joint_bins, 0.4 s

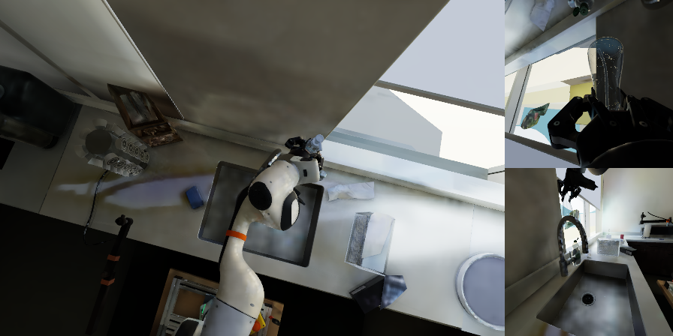R joints -8 5 -3 -100 -32 150 39, 740 -160 488, 67 -38 -63, 48 87 -1, 45. Camera 449 -28 1356, 19 5 -98, 27 -96 0

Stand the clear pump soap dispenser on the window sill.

103 166 127 149 158 155 90 14
